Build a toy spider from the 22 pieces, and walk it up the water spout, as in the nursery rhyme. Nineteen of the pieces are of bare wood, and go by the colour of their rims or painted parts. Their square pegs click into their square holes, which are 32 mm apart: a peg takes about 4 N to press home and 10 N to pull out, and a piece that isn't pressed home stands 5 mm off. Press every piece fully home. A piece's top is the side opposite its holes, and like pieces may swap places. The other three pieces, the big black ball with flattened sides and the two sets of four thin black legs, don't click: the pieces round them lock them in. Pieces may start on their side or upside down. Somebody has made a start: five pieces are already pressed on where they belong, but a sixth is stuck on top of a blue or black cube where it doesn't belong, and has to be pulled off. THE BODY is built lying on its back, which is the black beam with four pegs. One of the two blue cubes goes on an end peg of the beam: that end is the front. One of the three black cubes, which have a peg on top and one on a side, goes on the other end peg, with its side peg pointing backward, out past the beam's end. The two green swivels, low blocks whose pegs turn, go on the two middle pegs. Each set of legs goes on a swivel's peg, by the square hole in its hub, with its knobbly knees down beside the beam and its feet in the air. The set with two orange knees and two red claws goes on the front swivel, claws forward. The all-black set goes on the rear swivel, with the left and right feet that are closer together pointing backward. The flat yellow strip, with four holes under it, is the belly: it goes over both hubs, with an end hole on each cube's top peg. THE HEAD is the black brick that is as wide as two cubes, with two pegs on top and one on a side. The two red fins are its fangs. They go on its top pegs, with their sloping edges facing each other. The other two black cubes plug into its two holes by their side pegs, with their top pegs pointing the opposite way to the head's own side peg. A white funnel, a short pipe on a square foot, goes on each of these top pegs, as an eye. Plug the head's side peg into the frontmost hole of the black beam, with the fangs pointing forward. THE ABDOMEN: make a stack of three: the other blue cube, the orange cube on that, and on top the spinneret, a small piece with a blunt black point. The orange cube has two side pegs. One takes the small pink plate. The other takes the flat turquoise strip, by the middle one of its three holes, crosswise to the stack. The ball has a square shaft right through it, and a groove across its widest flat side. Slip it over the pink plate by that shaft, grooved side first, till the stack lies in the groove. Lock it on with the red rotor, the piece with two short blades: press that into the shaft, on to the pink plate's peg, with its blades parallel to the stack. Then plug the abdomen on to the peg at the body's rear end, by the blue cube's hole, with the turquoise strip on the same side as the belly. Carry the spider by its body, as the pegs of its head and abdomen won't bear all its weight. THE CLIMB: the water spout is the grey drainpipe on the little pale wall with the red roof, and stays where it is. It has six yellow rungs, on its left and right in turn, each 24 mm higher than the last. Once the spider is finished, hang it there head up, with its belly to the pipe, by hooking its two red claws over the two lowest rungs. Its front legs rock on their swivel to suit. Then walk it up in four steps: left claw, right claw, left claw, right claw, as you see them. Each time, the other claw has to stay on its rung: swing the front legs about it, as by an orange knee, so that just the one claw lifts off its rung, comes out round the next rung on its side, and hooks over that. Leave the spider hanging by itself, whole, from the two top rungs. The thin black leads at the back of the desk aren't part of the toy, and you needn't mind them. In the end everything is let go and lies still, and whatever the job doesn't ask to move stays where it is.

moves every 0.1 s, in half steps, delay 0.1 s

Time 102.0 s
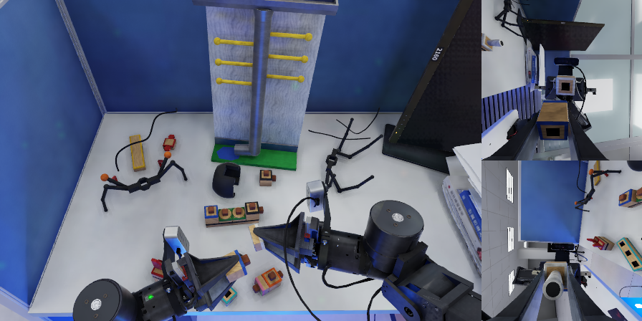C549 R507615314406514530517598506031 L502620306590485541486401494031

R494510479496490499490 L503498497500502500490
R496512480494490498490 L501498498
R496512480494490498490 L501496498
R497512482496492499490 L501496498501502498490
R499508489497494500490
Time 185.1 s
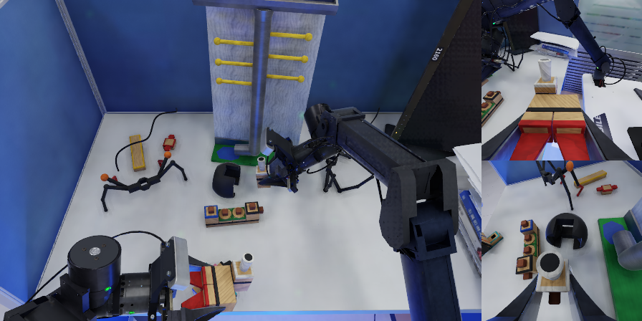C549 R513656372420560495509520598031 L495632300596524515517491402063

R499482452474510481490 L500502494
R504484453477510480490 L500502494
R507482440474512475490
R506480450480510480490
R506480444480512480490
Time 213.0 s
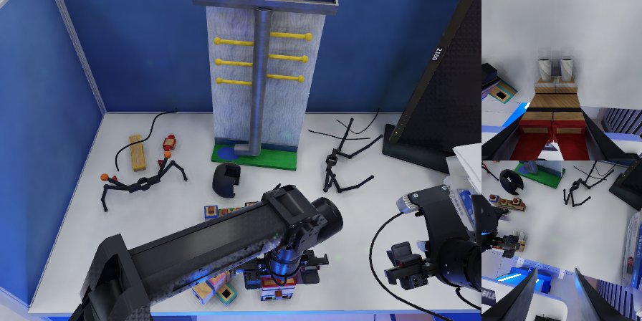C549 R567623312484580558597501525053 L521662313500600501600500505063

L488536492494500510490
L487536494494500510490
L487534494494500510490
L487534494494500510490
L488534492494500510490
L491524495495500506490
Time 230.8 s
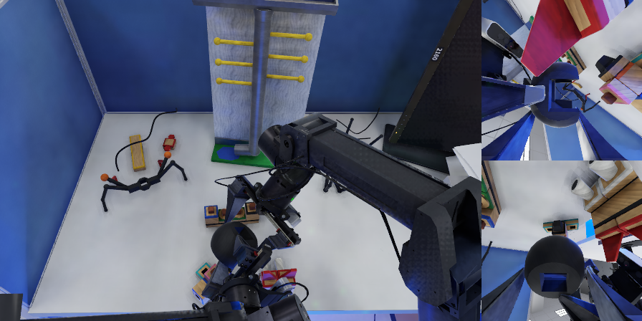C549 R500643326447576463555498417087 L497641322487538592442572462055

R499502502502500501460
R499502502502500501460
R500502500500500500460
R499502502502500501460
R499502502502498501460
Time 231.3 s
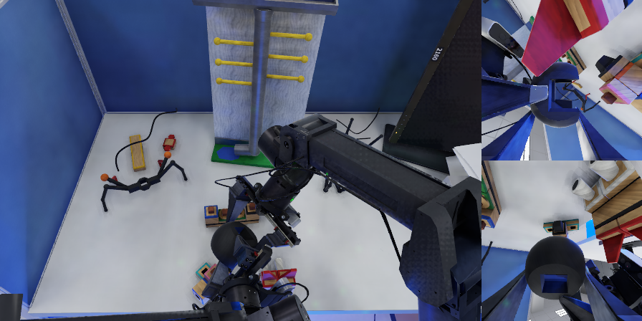C549 R500644326446576464555499416076 L497641322487538592441572462055

hold
hold
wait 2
L500498500500500500527
L500498500500500500527
L503492481500500500522
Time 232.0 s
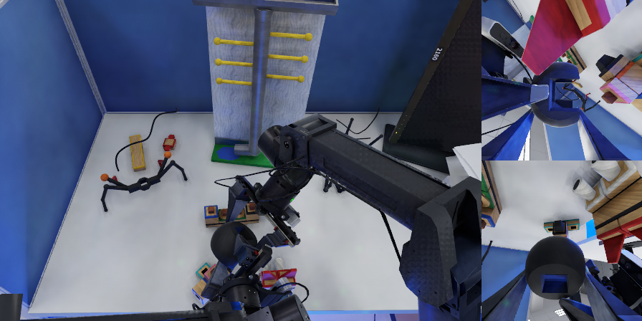C549 R500644327446576464555500417076 L497640322486537592442572462068

L506492460
L506480453
L504474456
L493456478495498503500
L484444494493496502500
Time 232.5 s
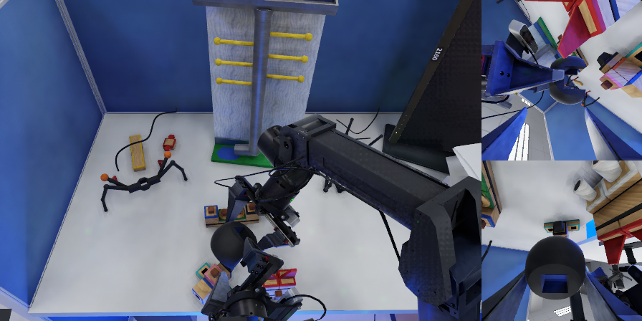C549 R500644327446576464556500417076 L499633314487537592443574463080

L480438501492496501500
L462454510487490494500
L443472517481484489500
L446484517481484489500
R497502495510488498490 L443498517480484483500
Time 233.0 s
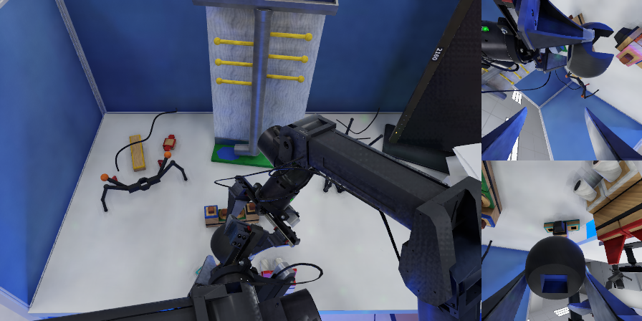C549 R500644327446576464556500417076 L492619317482542589453576454080

R492506491518476497490 L436508516477480478500
R491506487524466497490 L430514516475476473500
R493508486525464498490 L431522512477476472500
R495508488525464498490 L437526506478476470500
R494506489525462498490 L439524503479476469500
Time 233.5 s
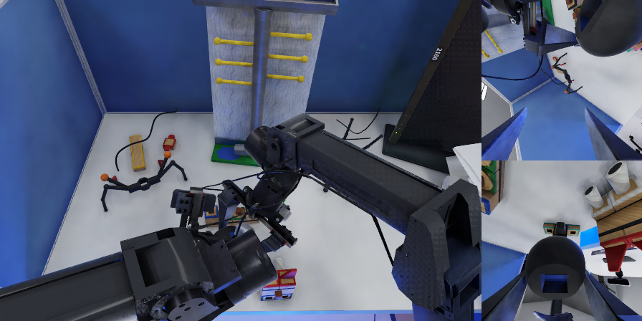C549 R498645324455582466571510430076 L476618323477558578481576438080

R492504491525462495490 L443524498481476470500
R494506489525462495490 L446524495482478469500
R495506490524460497490 L448524492482478469500
R495504490524460497490 L451520492482476466500
R495502493524460497490 L454520489485476466500
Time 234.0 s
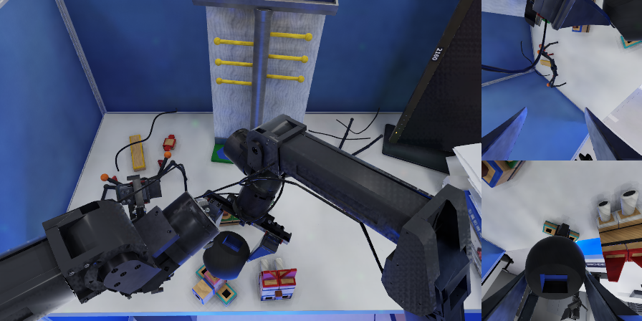C549 R496645322466590471588519457076 L461620324478571567514570430080

R495502493522460496490 L456522483485476466500
R495502493521460497490 L460520482486476464500
R497502492522460496490 L463518481486478464500
R495500493522460496490 L467516480489478464500
R494500495521460494490 L471516478489478464500
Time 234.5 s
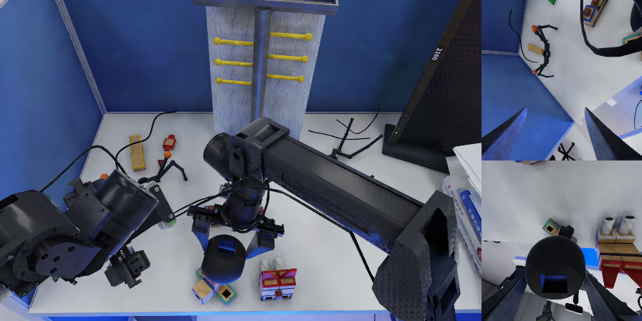C549 R494645320477595477597522490076 L449622321485580558548557434080

R495500496521458494490 L473516476490478462500
R498500496521458494490 L476516476490478462500
R497498495520458496490 L480512475493478462500
R495496496519458493490 L484512476493478462500
R495496496519458493490 L487510475494478461500
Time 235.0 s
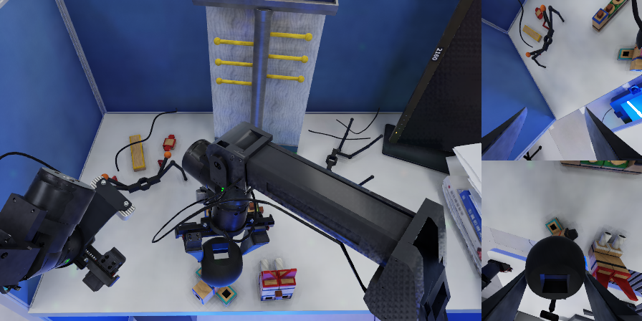C549 R492645318486598486596517524076 L440623317496584554575539446080

R497496497519458493490 L488510474496478462500
R496494499519458493490 L492506472497478461500
R496492499519458493490 L494504474498480459500
R496494499518460492490 L497504476500482460500
R496494499516464490490 L503504479500484466500
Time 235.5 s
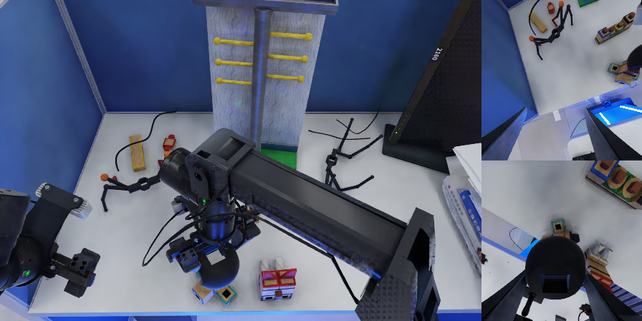C549 R490643316492600495583509555076 L434622311507582556593515465080

R499496502512472492490 L507504485499490473500
R502504501510482495490 L512504492497498482500
R502512504507490495490 L513506498495504490500
R500514506507492498490 L513506498497504495500
R498512506506492500490 L513506498497504495500
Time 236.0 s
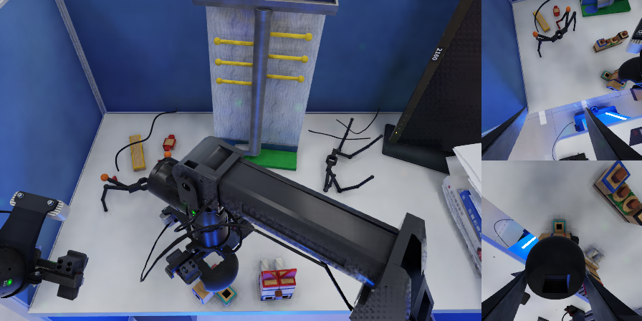C549 R489645315497600500573502568076 L433622309513580558597504474080

R499512504506494500490 L511506499495504496500
R499504504506496500490 L511508499495506496500
R500498506506496500490 L510504498497504497500
R499494507504498501490 L507502498
R499494507
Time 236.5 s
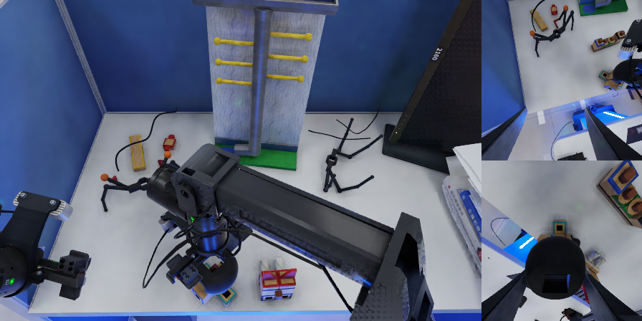C549 R489647315498600500572501570076 L434622309515581557596502473080

R500494506
R502496504
R500496506
R500498503
hold
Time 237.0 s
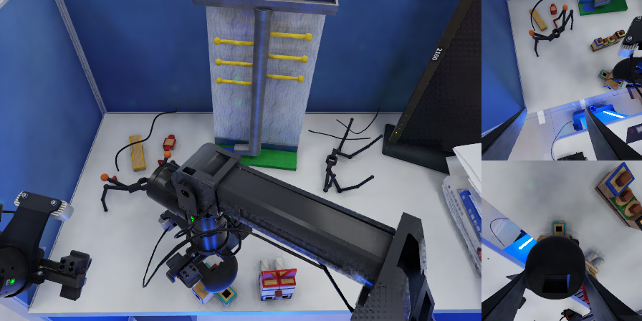C549 R489646315498600502571501570076 L434622309515581557596502473080

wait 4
R500502500
R503504500
R503506500
R500504500
R499504502
R499504502
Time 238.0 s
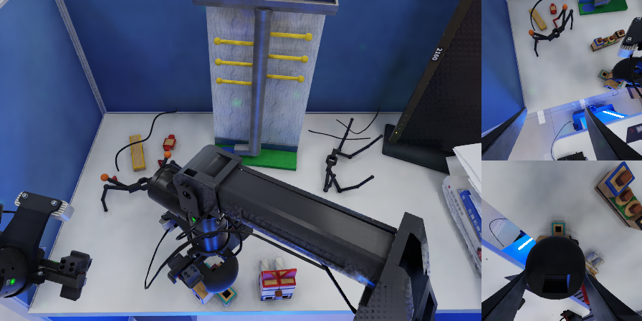C549 R490647315497600502571500570076 L434622309515581557596502473080

R500504500
R500506500
R500506500
R500506500
R500510500
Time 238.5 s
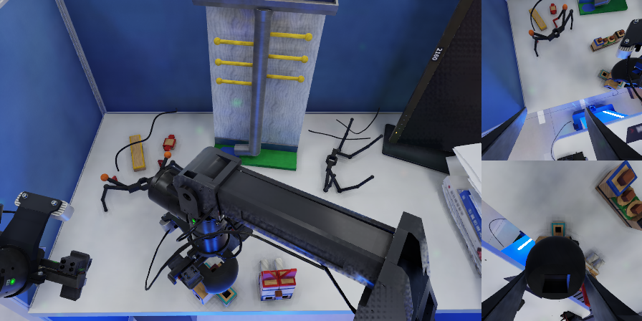C549 R490648315498600502571500570076 L434622309515581557596502473080

R500512500
R499514502
R499514502
R499514502
R499514502
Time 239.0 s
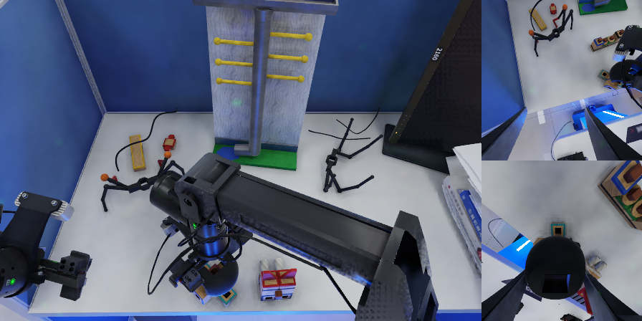C549 R490651315498600502571500570076 L434622309515581557596502473080

R499512502
R499512502
R499508502
hold
hold
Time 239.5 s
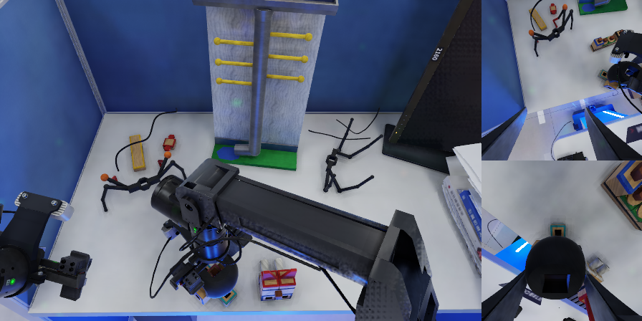C549 R490654315497600502571500570076 L434622309515581557596502473080

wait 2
R500508500501498498490
R500514500
R500518500
R494522498
R490524494
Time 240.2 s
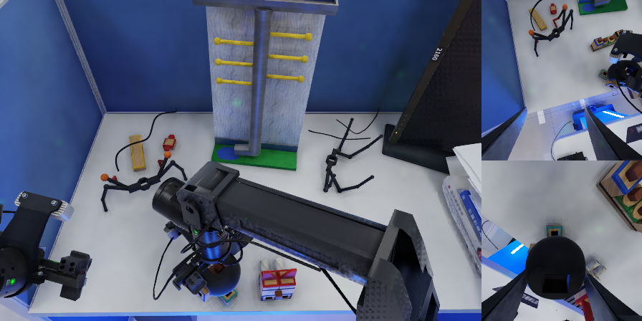C549 R491655317500600505571496570076 L434622309515581557596502473080

R488526490495498506490
R485528487493498508490
R489522488495498503490
R494512498
R497514497
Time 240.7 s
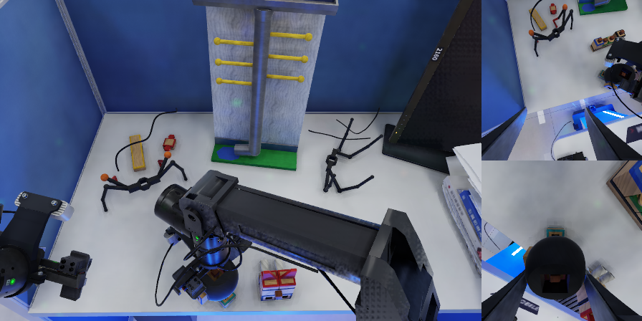C549 R490659316497600504571500571076 L434622309515581557596502473080

R498516499
R498516499
R498516499
R500514497
R500510497
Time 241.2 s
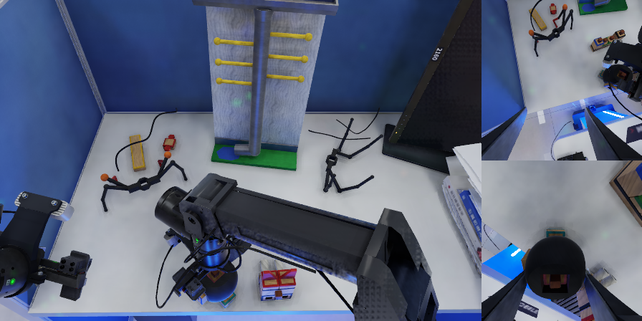C549 R489661316497600504571500571076 L434622309515581557596502473080

R498506499
R498506499
R500506497
R500506497
R500504500
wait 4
R500502500500500500514 L508496525497512503474
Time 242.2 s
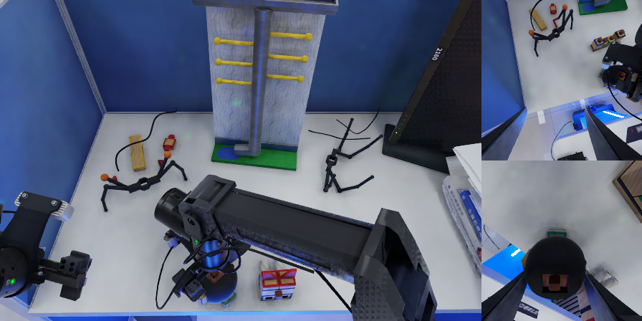C549 R489662315497600503571500571076 L434622309515581557596502473080

R502502501500500500512 L514490551493524508474
R502484501500500500510 L518490571493532508486
R500462500 L518492574496534507500
R501462498 L514496554499528504500
R517456504500502503500 L511502554499528504500
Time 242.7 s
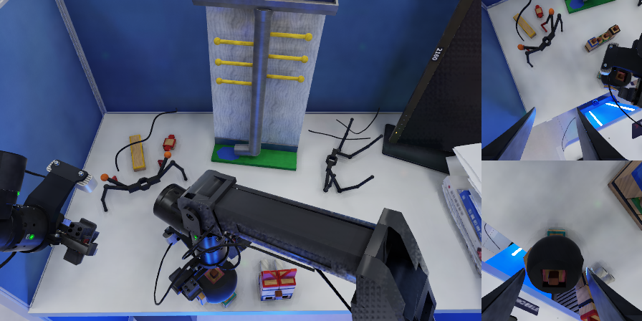C549 R489659316497600503571500571087 L438622323522586547588503453055

R529446512502506504500 L512504563499530504500
R527444515502506507500 L511508560497526503500
R537450519503508508500 L510510556500526503500
R547454519505508510500 L509514560500528500500
R556450524505510512500 L509518563500528500500
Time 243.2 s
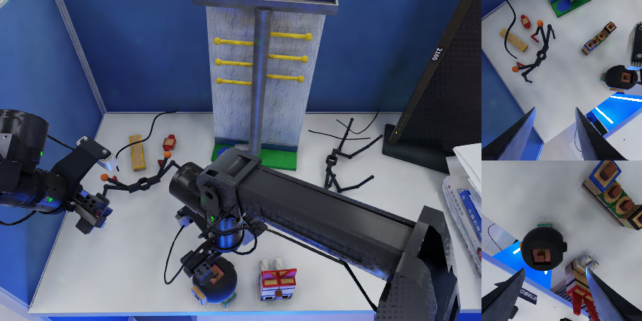C549 R496649320495600505574501567087 L439625336528588540579503438055

R556452524507510514500 L509522563501528498500
R555454519507510514500 L507526562503528500500
R555454516508508512500 L507530562501530498500
R532470509505504510500 L506516539501520498500
R534472506505506510500 L504520535503518497500
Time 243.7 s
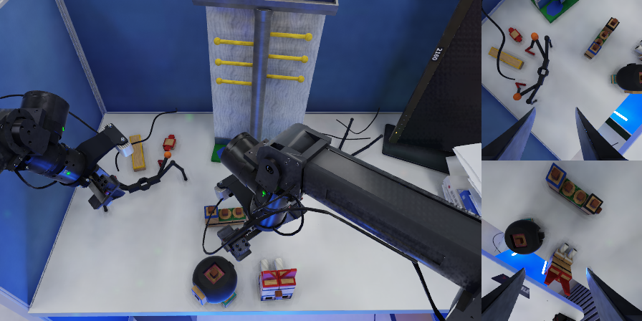C549 R511639326488599512580503560087 L440632350535588532565502424055

R549470505506508511500 L502528544503522497500
R563458510509512511500 L503542555501526496500
R563460507512510510500 L502540549504524495500
R561466500512510510500 L502536544504522495500
R562466498511510512500 L500534543504522495500
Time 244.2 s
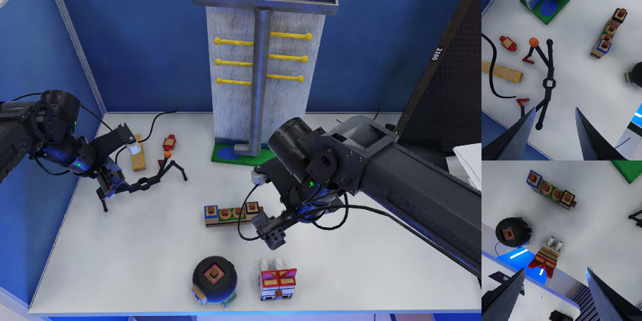C549 R525632327483597519584504553087 L440641361541587526552501415055

R563468494514512512500 L508532531504516495500
R564472490514512512500 L513530519504512495500
R564472490515512510500 L514528517504508495500
R563476485516510509500 L512518510501506496500
R562480480516512509500 L509506502
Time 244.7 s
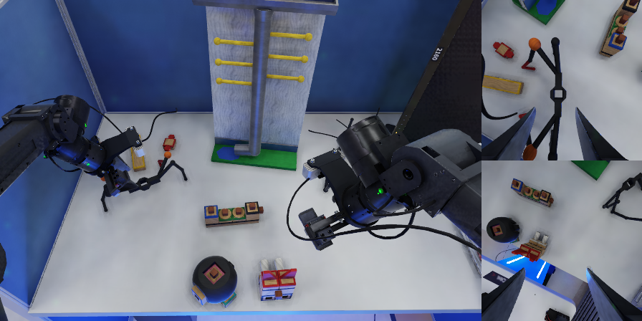C549 R542626325480593531590505544087 L441650368545586524545501411055

R561480479518512510500 L506496500
R559484474520512507500 L506492500
R552490474519510506500 L506494500
R544494477517510504500 L504494498
R527494487513506503500 L504496498
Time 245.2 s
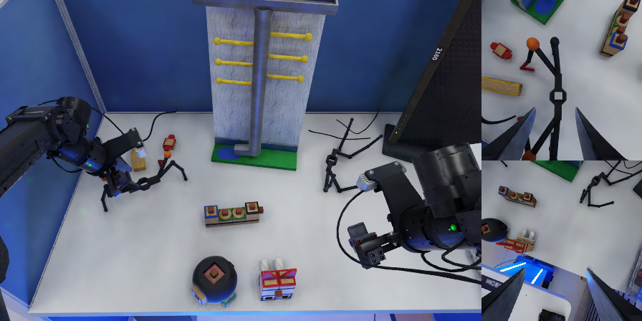C549 R558623318481587545594503534087 L441651368545586523544501410055

R519496490512504505500 L501496498
R518500489510504504500
R516498487511504502500
R512498492509504502500
R510498495509504502500
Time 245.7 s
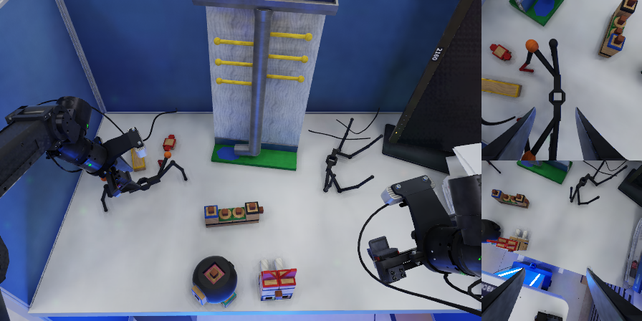C549 R564623314483583553596501529087 L442650368546586523543501410055

R507498495509502502500
R507498495509502502500
R507498498506502502500
R507498498506502502500
hold
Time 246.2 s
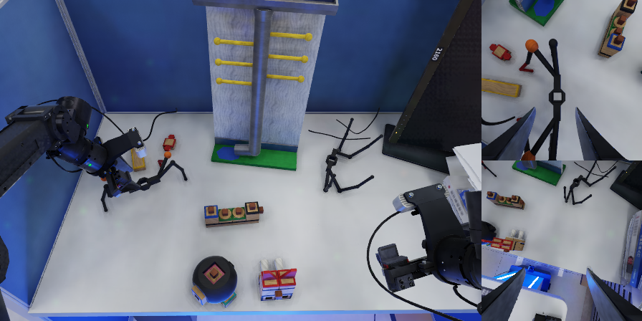C549 R567623312485581557597500525087 L442650368546586523543501410055

R496496502
R495496503
R496496505
R496496505
R495496503
R495498503
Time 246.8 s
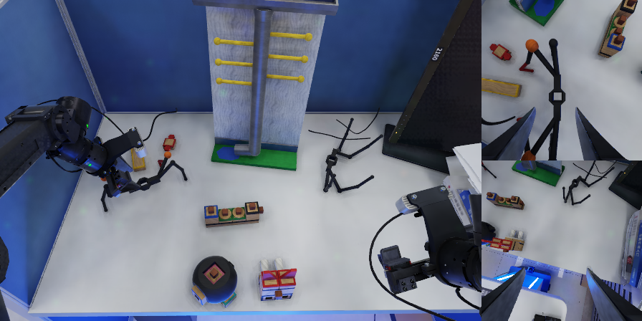C549 R567623312485580558597500525087 L442650368546586523543501410055

hold
hold
hold
hold
L507514504
L513524506
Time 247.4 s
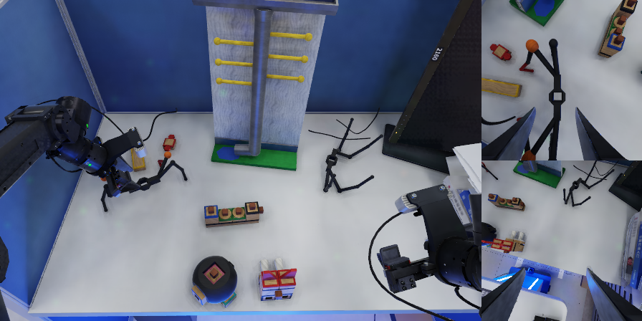C549 R567623312485580558597500525087 L442650368546586523543501410055

L513524506
L512526505
L509528505
L509528505
L507526504
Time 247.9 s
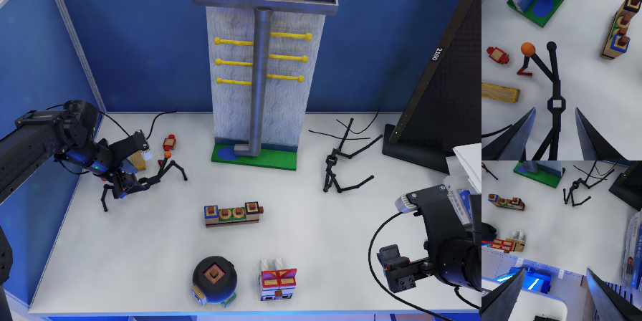C549 R567623312485580558597500525087 L444653369547585524543502410055

L506522502
L506522502
L506524502
L506526502
L503522503
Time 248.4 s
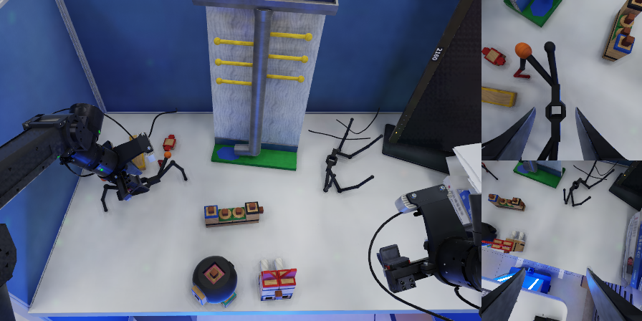C549 R567623312485580558597500525087 L446656370547585524543502410055

L502516501
L500514500499498502460
L500514500499498502460
L500512500499498502460
L500508500499498502474
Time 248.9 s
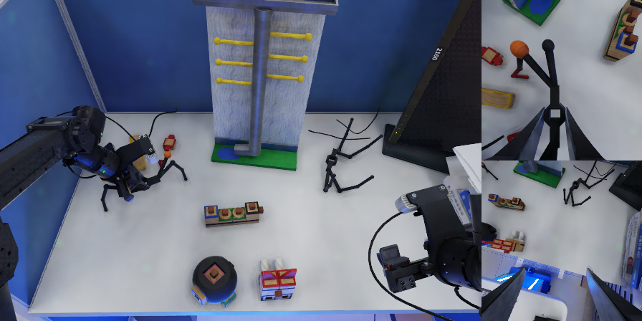C549 R567623312485580558597500525087 L446657370547585524543501410027

L500508500499500502474
L500508500499500502474
L498508499
L498506499
L498506499
L498506499
L498506499
L497506500
L497506500
L498506499
L498506499
L497506500
L498506499
L498506499
L497506500
L500482500
L500458500502500501490
L518456507516508500490
L537458516530518496490
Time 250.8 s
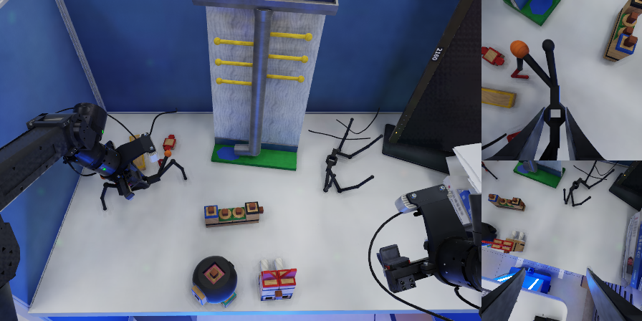C549 R567623312485580558597500525087 L446655370546586524543502410027

L548458521541524493490
L550458522543524493490
L548452521545524491490
L551448518546526492490
L551446512546526492490
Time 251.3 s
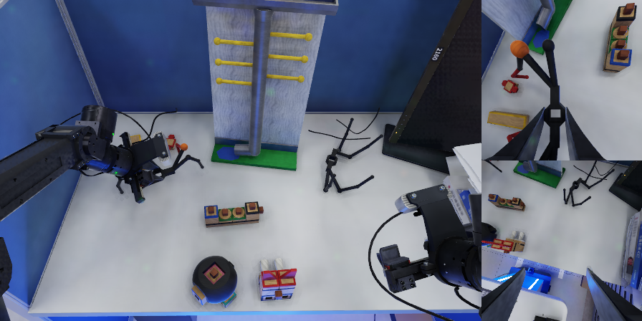C549 R567623312485580558597500525087 L456651373552577537528526408028

L550446509546526492490
L550442503546526492490
L550440501546524492490
L548438496546524492490
L548438494546524492490
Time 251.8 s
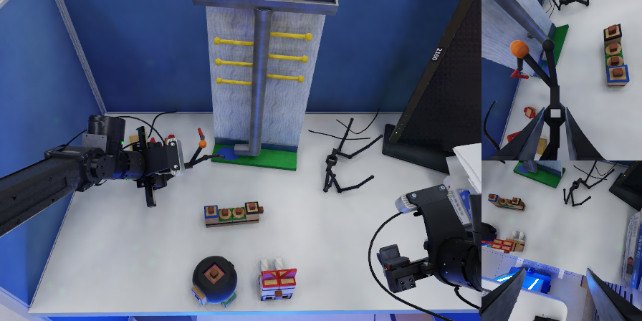C549 R567623312485580558597500525087 L467645373562562549514553416028

L546436487548524494490
L544434483548524494490
R482480511499488504460 L542432478548524494490
R462460523496478507460 L541434474548524494490
R467466517496480507465 L527448484534516495490
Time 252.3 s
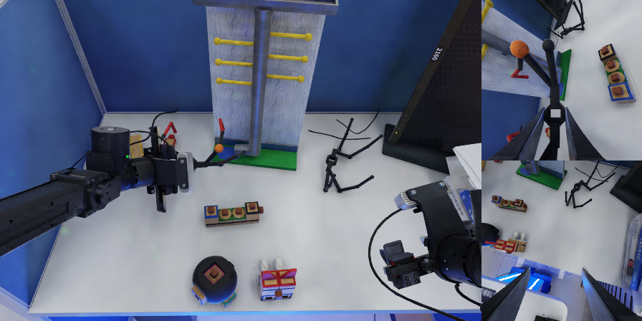C549 R565620314481580558596502529064 L477637368572544554503576435028

R464470514496480507484 L522450484531514495490
R456462517495474509495 L521450479534514495490
R453458523496472510500 L525450474534516495490
R450462521495472512500 L525446471535516496490
R446460522494470513500 L523446467538516496490
